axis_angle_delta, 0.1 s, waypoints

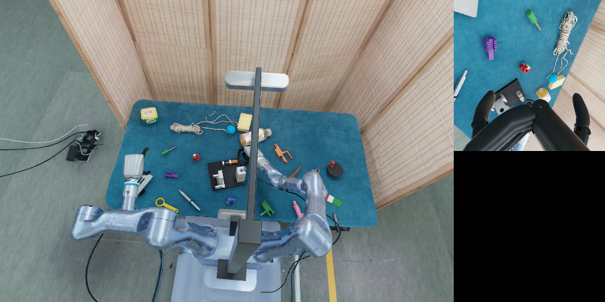R 469 -9 37, -25 83 -51, 96 29 1, 32, tips -32 98 114, -52 121 134, -52 87 95, -55 85 65, -70 83 53. L 332 415 226, 53 -47 -70, 82 8 57, 96, tips 30 78 138, 42 160 139, 38 76 82, 48 74 63, 62 70 51. Camera -155 32 1297, 47 2 -88, 8 -100 2

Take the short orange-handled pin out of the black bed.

right position: -0.4 1.5 -0.8; rotation: 0.07 -0.83 -0.55 0.8; gripper: 3.1
